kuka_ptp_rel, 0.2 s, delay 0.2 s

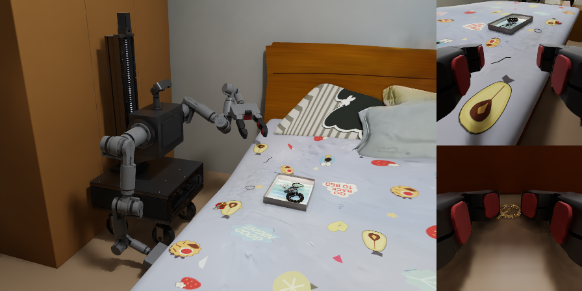R joints -92 82 -8 -17 100 -75 -9, 473 -380 20, 95 -1 -33, -1 -100 0, 16. L joints -156 -105 57 -120 -41 140 27, 618 212 666, 52 -77 -37, -83 -55 -4, 106. Torso joints 14. Base. Camera 1169 -1919 1391, -33 88 -34, 94 35 0

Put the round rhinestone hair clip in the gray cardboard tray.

R: PTP_REL {A1 0.01, A2 -0.07, A3 0.02, A4 -0.86, A5 0.18, A6 0.03, A7 -0.46}
R: GRIP(6.6)
L: GRIP(105.9)
